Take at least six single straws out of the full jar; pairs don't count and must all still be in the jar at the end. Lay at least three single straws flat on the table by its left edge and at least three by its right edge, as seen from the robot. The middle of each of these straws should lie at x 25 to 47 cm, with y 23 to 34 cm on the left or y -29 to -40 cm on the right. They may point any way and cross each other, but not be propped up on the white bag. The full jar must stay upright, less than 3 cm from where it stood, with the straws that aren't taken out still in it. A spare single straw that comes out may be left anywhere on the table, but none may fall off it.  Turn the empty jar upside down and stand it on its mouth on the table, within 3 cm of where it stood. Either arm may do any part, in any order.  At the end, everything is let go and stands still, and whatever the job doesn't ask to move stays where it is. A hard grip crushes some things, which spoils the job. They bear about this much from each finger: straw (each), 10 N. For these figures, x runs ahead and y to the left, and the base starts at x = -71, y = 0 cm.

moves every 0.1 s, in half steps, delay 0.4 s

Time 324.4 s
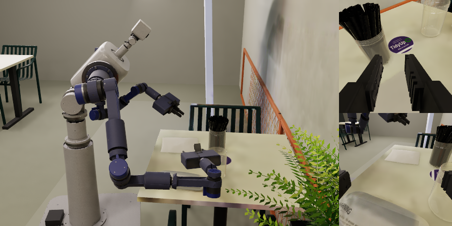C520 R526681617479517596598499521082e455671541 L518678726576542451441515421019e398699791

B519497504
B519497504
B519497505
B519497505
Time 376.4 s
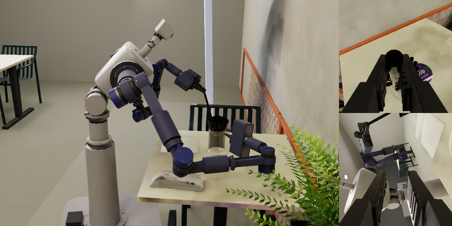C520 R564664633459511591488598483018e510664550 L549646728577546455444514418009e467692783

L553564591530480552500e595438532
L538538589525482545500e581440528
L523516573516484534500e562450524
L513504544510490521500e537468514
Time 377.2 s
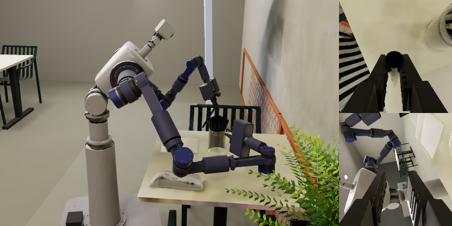C520 R564664633459511591488598483018e510664550 L568676754535593493453511413009e498674793

hold
L504504500500498502500e502498500
L516516504499494506500e506494503
L530532506499486508500e509492505
L543546511499478512500e511488507
L550560518498474516500e515486508
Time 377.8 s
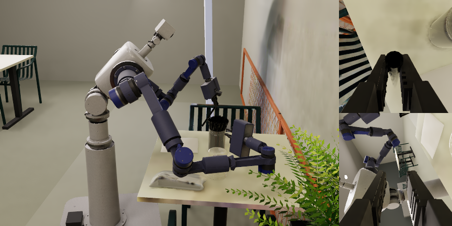C520 R564664633459511591488598483018e510664550 L569675755533594494454511412009e500672794

L555572525496468518500e517484510
L556580533496464518500e517482512
L551586542498462518500e519480512
L545588548498460518500e519480512
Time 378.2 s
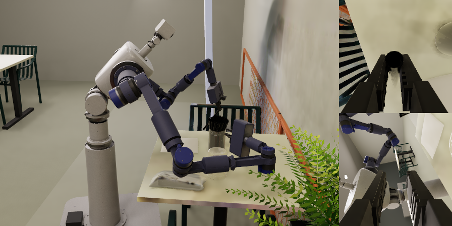C520 R564664633459511591488598483018e510664550 L576684757527596497464507407009e502671795

L538586551498458516500e517480512
L530580552498460516500e517480510
L520570549498466514500e515482510
L515558542499472510500e511486509
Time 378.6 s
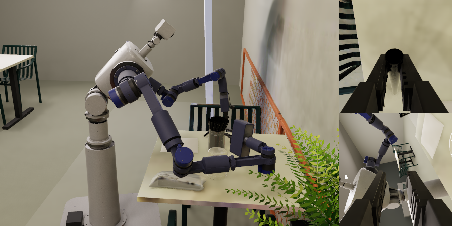C520 R564664633459511591488598483018e510664550 L587701764514599500491501400010e506667797

L510544533499478508500e507490507
L504524521500486504500e506494503
L501508508e502500502
hold
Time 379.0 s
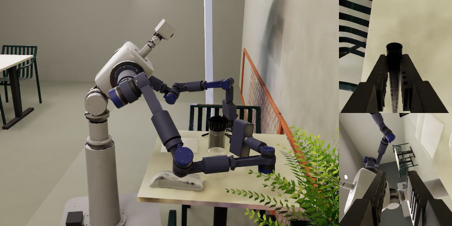C520 R564664633459511591488598483018e510664550 L592718775503600501518500402010e509663799

hold
hold
hold
R501506510498500496500e502500502
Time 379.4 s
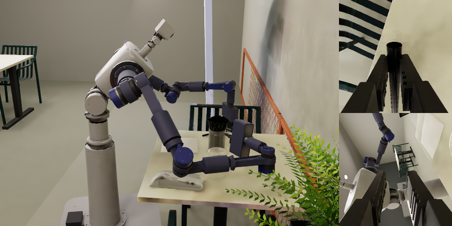C520 R564664633459511591488598483018e510664550 L593722779500600501527501404009e510662800

R504524537496502485500e501504506
R506546571491504471500e501510512
R506564601489504454500e502514516
R506570620489502440500e502516520
R505568627488500428500e501518524
R505556629492498418500e499520526
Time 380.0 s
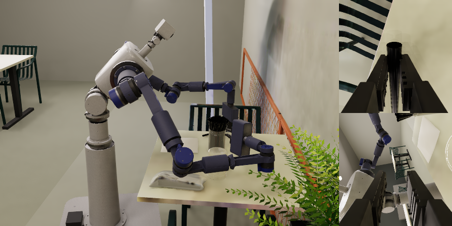C520 R565667638462517591497598481018e510664551 L593722779500600501527501404009e510662800

R505536625498496415500e499520526
R500514619502494416500e499518524
R495492606504492420500e499516522
R492476588504492430500e500514520
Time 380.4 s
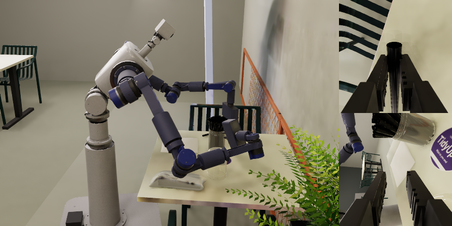C520 R567681664477539589542587473018e510667555 L593722779500600501527501404009e510662800

R490470565506494446500e498510514
R493478537506498468500e497506508
R496492514501500488500e498502502
hold
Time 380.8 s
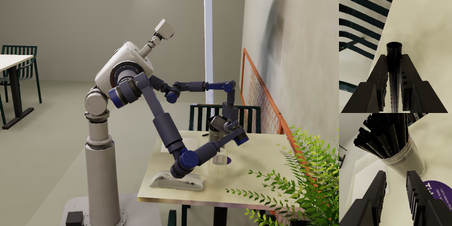C520 R567683687500545589585547477018e510671560 L593722779500600501527501404009e510662800

hold
hold
hold
R501508510500502500500 L500502500
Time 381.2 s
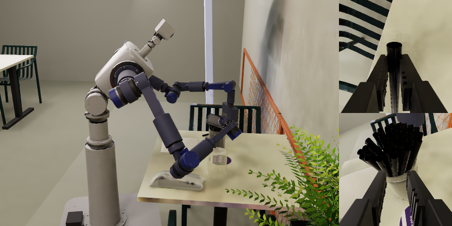C520 R566679694507542590593529479018e509672562 L593722779500600501527501404009e510662800

R502512520500506500500 L500506500
R499514526500508502500 L500506500
R499514526500506502500 L500506500
R499514526500506500500 L500508500
R499514524500508500500 L500508500
R499514524500508500500 L500508500
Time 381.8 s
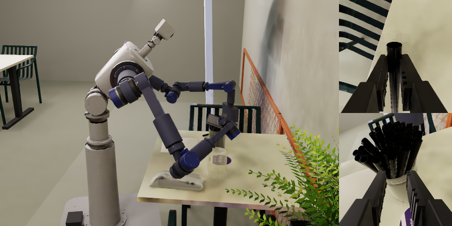C520 R566681697510542590593529476018e509673563 L594722778501600501527500404009e510662800

R501514526 L500512500
R503514527 L500516500
R503510525 L500516500
R501506512500498500491 L500508500500502502508
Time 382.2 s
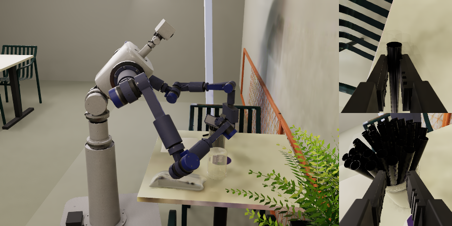C520 R566684702514543589591530471018e509676567 L594723779501600500527500404009e510662800

R500502504500498500491 L498502500500502502508
R502500500 L498500500500500500505
L500500498
hold
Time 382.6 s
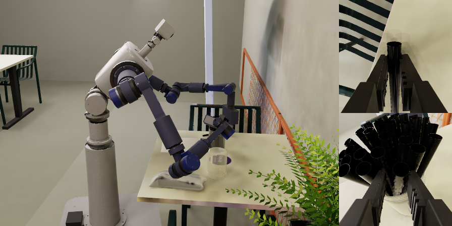C520 R566686707515543589591530470015e509678571 L594726779500600500527500404011e509662800

hold
R502488496 L500484500501504494500
R505476493 L500466500499508488500
R512452485 L487434490498514480500
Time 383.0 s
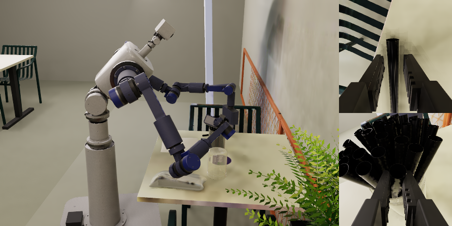C520 R566686707515543589591529471010e509678571 L594726779500600500527500404017e509663800

R517432480 L476410481499520472500
R519426478 L467408474500522470500
R517426478 L463412471498522469500
R517426478 L454420462498522469500
R519426478 L447426455500520470500
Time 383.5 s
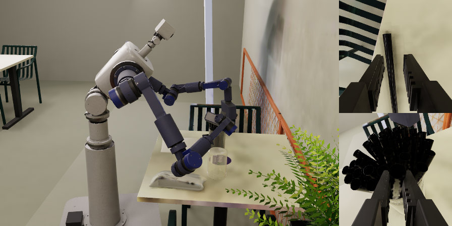C520 R567680705514543589591530471009e512675570 L593715776513599499519497402017e505668803

R519428478 L440434446500522468500
R517426478 L436440442500522468500
R517426478 L437444440498522469500
R519426480 L437444438498522469500
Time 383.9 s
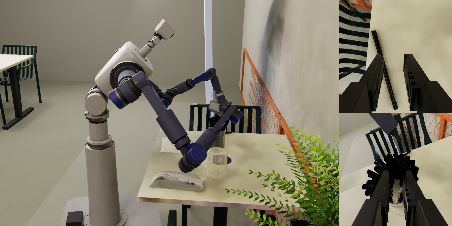C520 R571664701514543589591530471009e518668568 L584696769535594494501493400017e496677807

R511456489 L464470465500512482500
R502488496 L489494493
L500500502
hold
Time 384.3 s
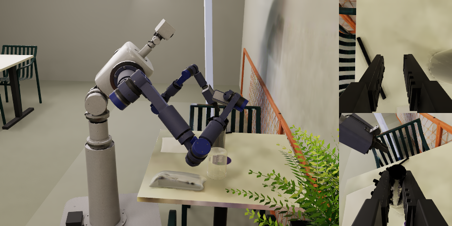C520 R574649696514543589591530471009e524661566 L572682757554583486483495402017e488683807

hold
hold
R528526467487508505500e502484482
R594582372458530513500e503438438
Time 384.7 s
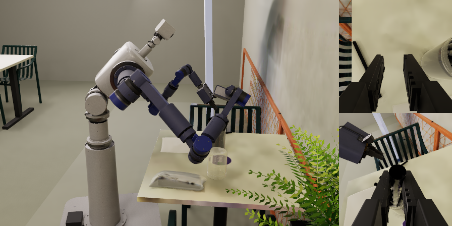C520 R576644695515542589591529471009e526657565 L568680754558580485480496402017e485685808

R656616239429560522500e497388393
R606568309452544512500e495422429
R596538266454552514500e483416427
R597534177443574523500e468394414
R563506284465550510500e475432443
R520494386483526504500e482466470
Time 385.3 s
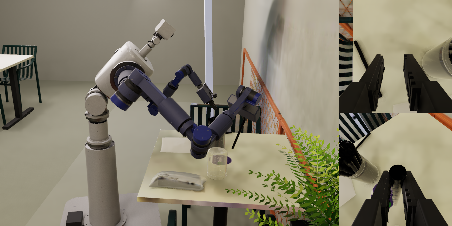C520 R596661664529570566577524441009e526644553 L568680754558580485480496402017e485685808

R507498440492514503500e490482485
R505500476
hold
hold
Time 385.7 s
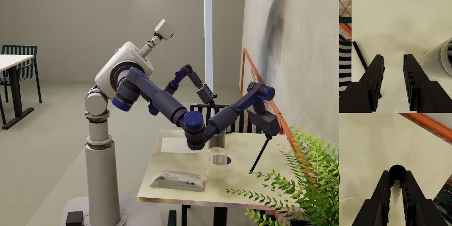C520 R610666617538588530546510412009e521629540 L568680754558580485479496402017e485685808

hold
R487574492494508517500e507522513
R439736471480528552500e513574544
R376842455465540574500e508614565
R406714475476520548500e503574543
R431620486483510528500e499546528
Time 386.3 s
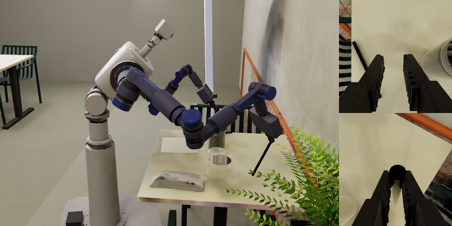C520 R610668611537590524541508409009e520630539 L568680754558580485479496402017e485685808

R465560488490508513500e498524514
R482524498
hold
hold
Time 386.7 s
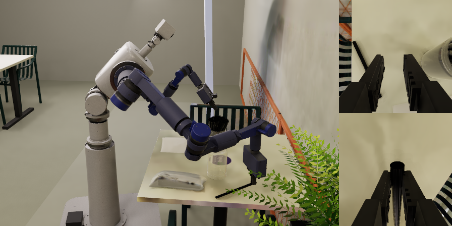C520 R593717604503600503520502402010e522644548 L568680754558580485480496402017e485685808

hold
L504498498500500496500e499500508
L511488495504500482500e494500530
L513480490506504466500e489498557
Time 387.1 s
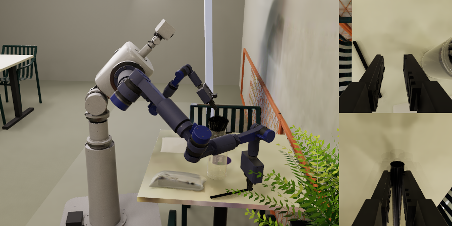C520 R589723604499600500519501402009e522647549 L568680754558580485480496402017e485685808

L505478476508512455500e480498582
L483484456506520452500e475494594
L453498436503530458500e470488595
L426512429502536466500e469486593
L412524431499536476500e468484581
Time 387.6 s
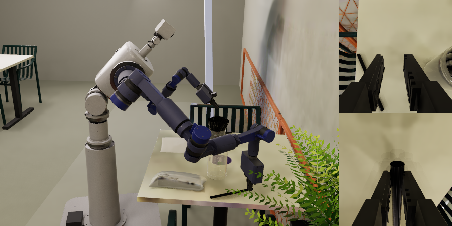C520 R589723604499600500519501402009e522647549 L571676752571569485477503403017e483685816

L416528446498532486500e472486563
L443520469499520494500e481490538
L477508489498506498500e492496515
L496502500
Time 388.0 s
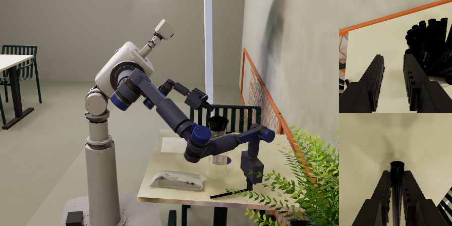C520 R589723604499600500519501402009e522647549 L559676737583546468458513410017e478683834

hold
hold
hold
hold
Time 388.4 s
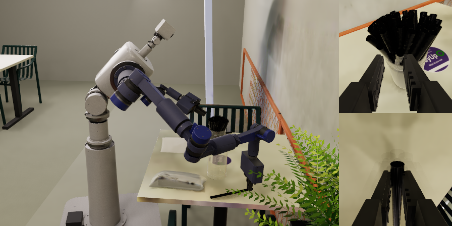C520 R589723604499600500519501402009e522647549 L550679732581542458449514415017e474681842

R502502500 L507510495
R500506500 L511518489502500500500
R500508502 L514522488504500498500
R500508500 L514520488
R500508500 L513520490502498498500
R500508500 L513520490
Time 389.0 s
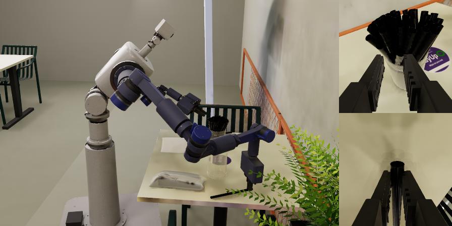C520 R589723604499600500518501402009e522647549 L551681731581542458449514415017e474681842

R500510502 L518516488
R502514502 L522512487
R502516502 L522510489
R500508500500500500508 L513504494500500500492
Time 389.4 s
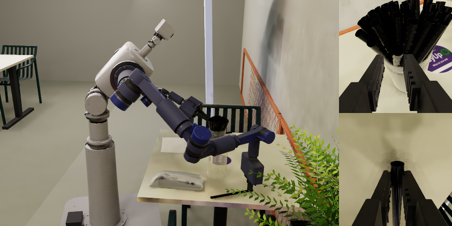C520 R589724603499600500518500402009e521647549 L553685729581542460449517415017e475682839

R500502500500500500508 L504500498500500500492
hold
hold
hold
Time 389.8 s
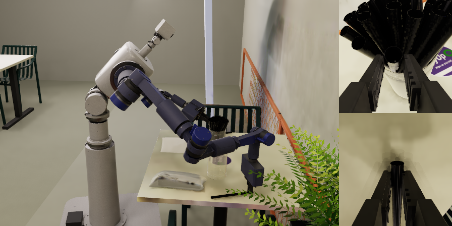C520 R590727604500600501518501402011e521648550 L557688727581542460449517415015e476682837

hold
R500482502504494498500 L494488501
R500464502508490497500 L490476503
R498432516517482494500 L479454504
R496408532523476491500 L471434503
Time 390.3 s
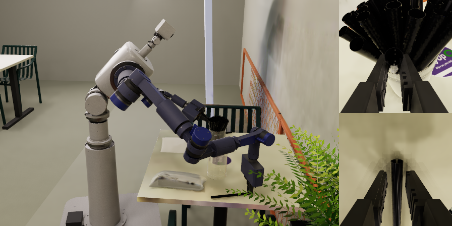C520 R590727604500600501518501402016e521648550 L557688726581542460449517415010e477682837

R497402540523474491500 L469426502
R495406544525474491500 L469426504
R493412558526474489500 L469428504
R492420567525474491500 L469428502
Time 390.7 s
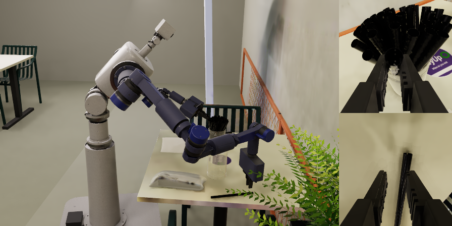C520 R589717607502600510529509405016e520645546 L554681727581542460450517415010e478681836

R488430579525472491500 L471428503
R488436583525472491500 L469426504
R487438587525474491500 L469426504
R487438589525474491500 L469426502
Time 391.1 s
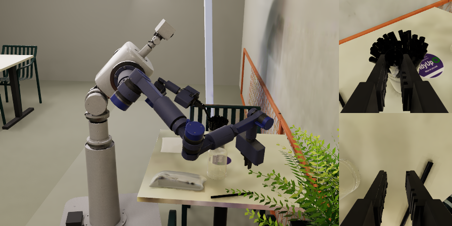C520 R588698618505596528548523415016e518640542 L547666728581542460450517415010e484680832

R492464551515484494500 L482456500
R498490514504496498500 L494486497
hold
hold
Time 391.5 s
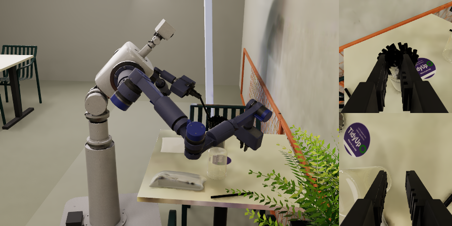C520 R585685635503588547566533432016e520641544 L541651729581542460450516415010e491677825

L510508503504498502500e504496497
L535526512509490511500e513490494
L563548528514482520500e521482491
L581562544518476530500e530474488
L589570559521470541500e536466482
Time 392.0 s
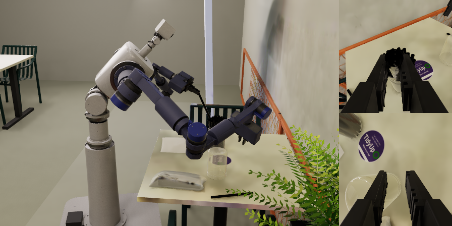C520 R584681641503586551570535437016e522642546 L540647729581542460450517415010e495675821

L584568569520468547500e541462479
L570562573516468552500e541458481
L550550569509470558500e541456481
L527536560505474557500e537456478
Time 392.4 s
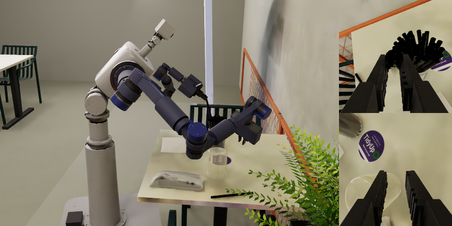C520 R584681641503586551570535437016e522642546 L554659737576561478459518410010e499671819

L509522545502480553500e533460480
L496510532498486546500e526466483
L492502519498492536500e520474486
L495498509497496522500e511484491
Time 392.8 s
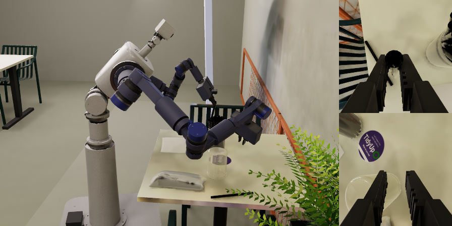C520 R584681641503586551570535437016e522642546 L566672752548588500474514405010e507663815

L498498502499498508500e504494497
hold
hold
hold
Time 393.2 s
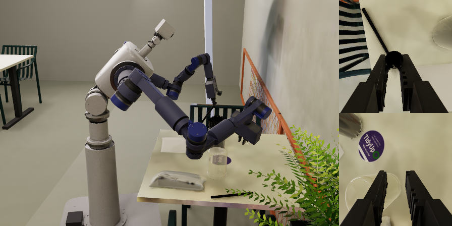C520 R584681641503586551570535437016e522642546 L566675758519598502480506402010e512657812

hold
L506506499500498500500e500500500
L521524496498492504500e500500498
L539550495495486509500e501500494
L553572496495480511500e501500492
L560590503495476511500e501500490
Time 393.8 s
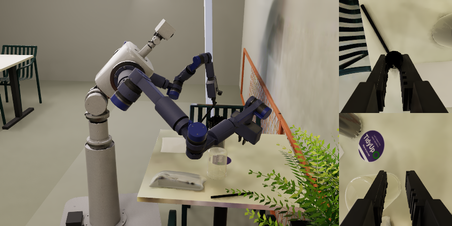C520 R584681641503586551570535437016e522642546 L566675759517599502480506402010e512656812

L565604514494472513500e501500488
L565610526497468512500e502498486
L558610537499468510500e501498488
L549604546499470508500e501498490
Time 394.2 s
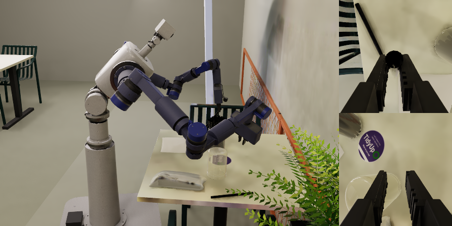C520 R584681641503586551570535437016e522642546 L575687758510599501492501400010e513656810

L539588547500474504500e501500492
L525568539502480502500e501500492
L515540526502488502500e501498494
L505514511e500498496
